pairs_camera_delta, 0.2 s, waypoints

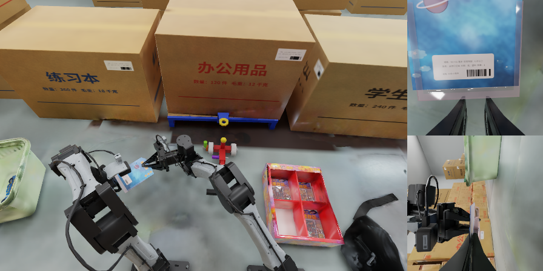R -238 119 831, -95 24 -20, 0 63 78, 2. L -328 193 769, 26 47 85, 62 59 -52, 23. Camera 863, 1 -62 -79

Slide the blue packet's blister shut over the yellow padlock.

R: position x=+3 y=-4 z=+3 rotation rx=+0.1 ry=+0.2 rz=+0.4 grip=-2 | L: position x=-15 y=-16 z=-29 rotation rx=+1.4 ry=-1.4 rz=+0.3 grip=+1
